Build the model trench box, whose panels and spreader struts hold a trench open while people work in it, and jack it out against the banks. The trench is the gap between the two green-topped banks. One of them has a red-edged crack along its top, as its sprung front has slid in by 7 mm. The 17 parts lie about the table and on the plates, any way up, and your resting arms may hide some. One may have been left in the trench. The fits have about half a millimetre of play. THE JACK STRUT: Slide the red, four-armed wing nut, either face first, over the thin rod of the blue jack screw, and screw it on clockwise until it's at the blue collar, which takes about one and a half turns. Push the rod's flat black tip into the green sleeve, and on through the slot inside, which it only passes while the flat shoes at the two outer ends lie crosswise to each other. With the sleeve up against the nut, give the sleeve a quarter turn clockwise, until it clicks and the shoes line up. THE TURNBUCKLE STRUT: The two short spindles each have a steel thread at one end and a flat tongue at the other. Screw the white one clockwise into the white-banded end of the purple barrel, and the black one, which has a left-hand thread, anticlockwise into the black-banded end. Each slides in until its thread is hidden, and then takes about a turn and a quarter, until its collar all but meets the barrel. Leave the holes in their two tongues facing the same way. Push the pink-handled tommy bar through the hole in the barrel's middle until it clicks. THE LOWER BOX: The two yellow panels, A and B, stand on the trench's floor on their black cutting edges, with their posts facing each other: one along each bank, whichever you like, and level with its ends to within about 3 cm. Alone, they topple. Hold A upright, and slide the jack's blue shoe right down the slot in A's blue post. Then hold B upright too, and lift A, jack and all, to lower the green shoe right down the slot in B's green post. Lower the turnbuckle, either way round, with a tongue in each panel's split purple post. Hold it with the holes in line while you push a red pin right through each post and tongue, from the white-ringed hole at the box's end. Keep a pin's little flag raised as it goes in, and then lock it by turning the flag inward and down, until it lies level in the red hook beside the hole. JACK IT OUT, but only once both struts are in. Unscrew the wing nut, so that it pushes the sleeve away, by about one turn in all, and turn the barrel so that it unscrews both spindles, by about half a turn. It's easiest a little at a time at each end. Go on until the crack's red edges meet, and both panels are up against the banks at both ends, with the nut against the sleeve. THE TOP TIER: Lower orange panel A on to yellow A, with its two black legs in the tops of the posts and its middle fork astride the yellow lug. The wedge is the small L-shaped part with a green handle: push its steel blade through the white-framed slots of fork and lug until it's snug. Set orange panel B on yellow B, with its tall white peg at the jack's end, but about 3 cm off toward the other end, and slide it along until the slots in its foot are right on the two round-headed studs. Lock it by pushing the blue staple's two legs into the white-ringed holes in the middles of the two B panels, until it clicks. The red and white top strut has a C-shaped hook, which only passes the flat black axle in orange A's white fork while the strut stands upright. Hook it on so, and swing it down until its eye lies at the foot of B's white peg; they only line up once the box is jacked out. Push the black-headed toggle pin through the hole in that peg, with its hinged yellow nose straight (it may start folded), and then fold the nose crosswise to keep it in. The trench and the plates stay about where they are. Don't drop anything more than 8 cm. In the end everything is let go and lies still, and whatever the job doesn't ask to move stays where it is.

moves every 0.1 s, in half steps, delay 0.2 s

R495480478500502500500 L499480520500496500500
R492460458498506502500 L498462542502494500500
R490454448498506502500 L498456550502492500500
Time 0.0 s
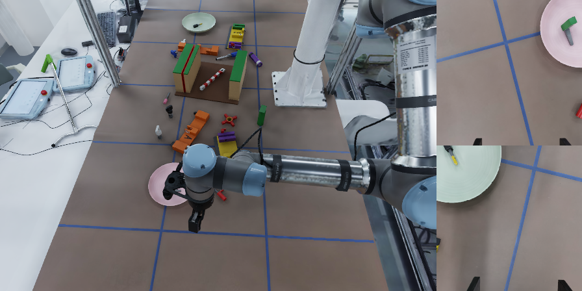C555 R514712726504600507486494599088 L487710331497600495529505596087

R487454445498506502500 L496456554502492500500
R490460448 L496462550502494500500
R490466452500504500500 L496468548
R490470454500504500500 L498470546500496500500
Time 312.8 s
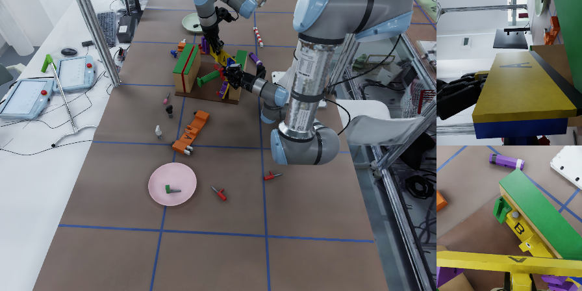C555 R499704535520597516561500421021 L505709510418499558498600498026

L500510502
L500508500
L500506500
L500506500
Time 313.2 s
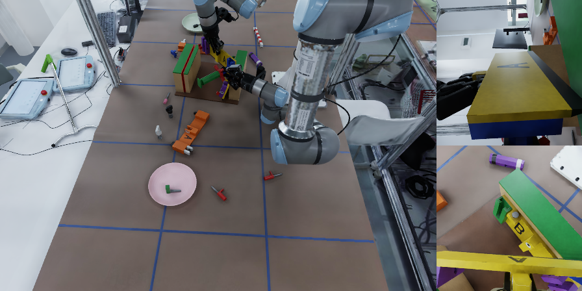C555 R499704535520597516561500421021 L505710510418499558498600498026

L500504500
L500504500
L500504500
L500504500
L500504500
L500504500
L500504500500500500519
L500504500500500500519
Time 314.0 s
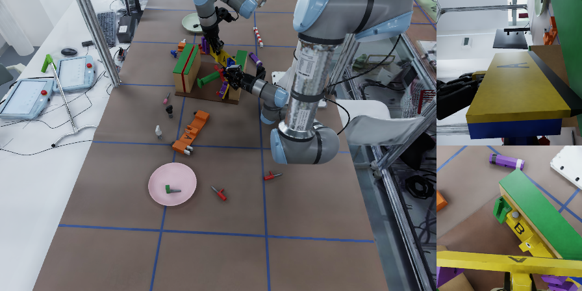C555 R499704535520597516561500421021 L505710510418499558498600499026

L500504500500500500519
L500504500500500500519
L500504500500500500519
L500504502500500500506
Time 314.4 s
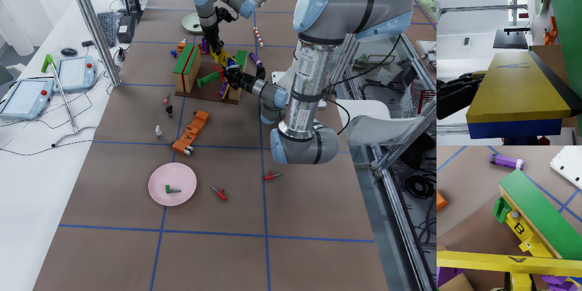C555 R499704535520597516561500421021 L505710510418499558498600499033

hold
hold
hold
hold
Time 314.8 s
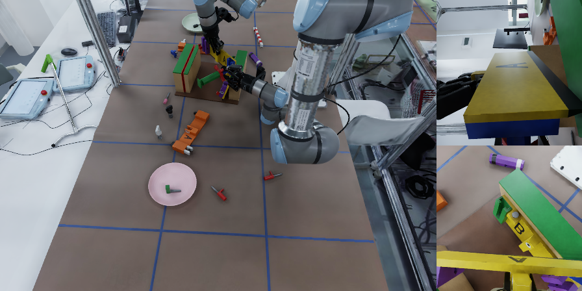C555 R499704535520597516561500421021 L505710510418499558498600499045

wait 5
L510498492
L519500485
L525498481
L533500476
L535500474
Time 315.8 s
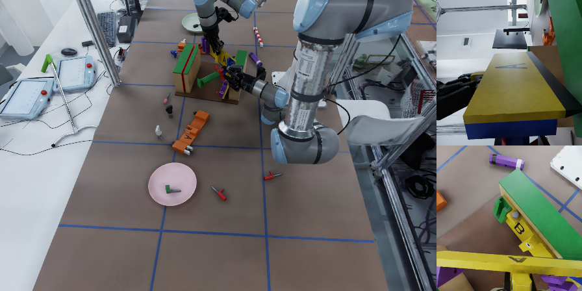C555 R499704535520597516561500421021 L505711509418499558498600499045

L539500472
L539500470
L541500470
L541500470
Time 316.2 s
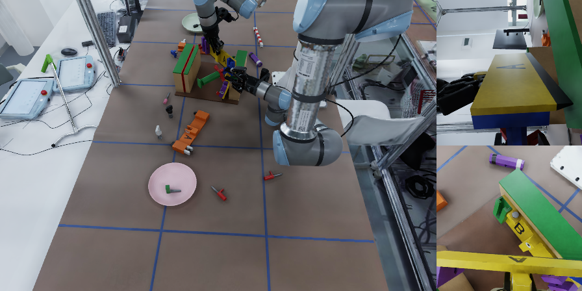C555 R499704535520597516561500421021 L509711507418499558498600499045

L535500474
R500496500 L529500471502504496500
R500490500 L524502467504508492500
R500486500 L522502461505510488500
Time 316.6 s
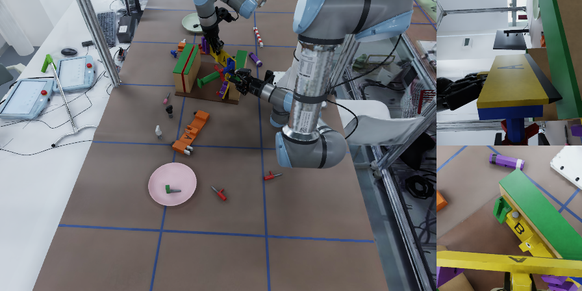C555 R499704535520597516561500421021 L514711503418499558498600499045

R500484500 L518504463505512486500
R500476498 L516504461505512484500
R500468498 L516504459507514482500
R500462498 L516506457507516480500
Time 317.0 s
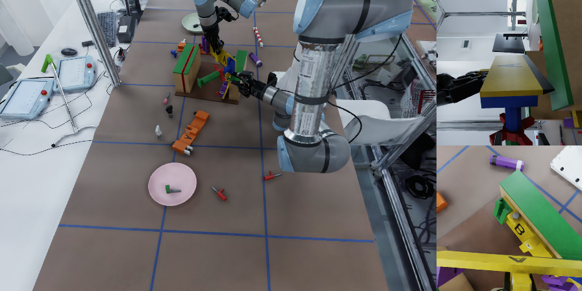C555 R499704535520597516561501421021 L517711500420501560501600500045

R500458498 L516506455507516480500
R498460498 L512506457507516480500
R498470498 L510506457507516478500
R498478496 L510506455507516476500
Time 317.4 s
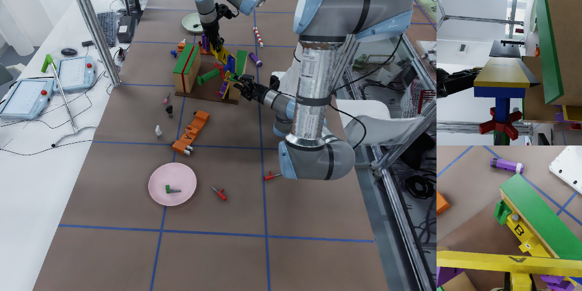C555 R499700535520597516561501421021 L519712494425506565510599503045

R500486496 L508506454509518474500
R500490496 L508506458507518474500
R500492498 L506508456509518472500
R500494498 L504510456509520468500
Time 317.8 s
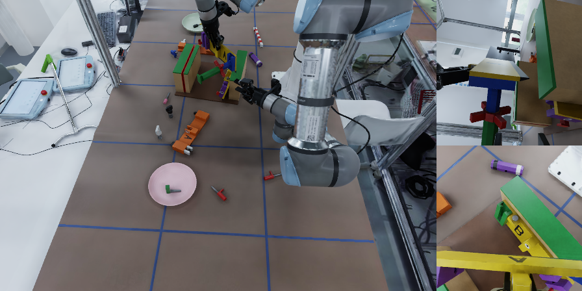C555 R499698535520597516561501421021 L520713490429510570518598505045

R498494498 L502510456508520466500
R498496498 L498514456508524460500
L494516456508526454500
L494512466504520462500
